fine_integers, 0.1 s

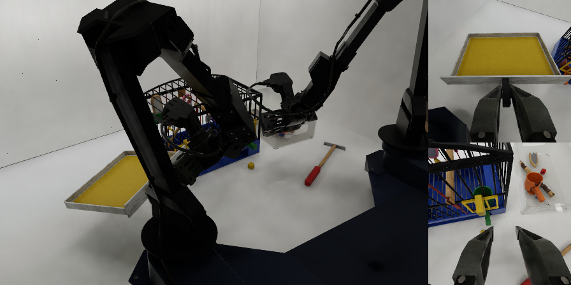R 290 -153 106, 68 -11 -73, -16 -99 0, 37. L 169 222 169, 62 39 -68, 54 -84 0, 12. Camera -485 553 668, 72 -48 -50, -56 -83 0
28999,-15300,10558,28589,-2285,11399,3727,16890,22237,16915,-25853,-7531,-11308,1184

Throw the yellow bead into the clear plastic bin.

28239,-13118,9290,28417,-1452,11899,3828,16886,22249,16916,-25860,-7556,-11300,0
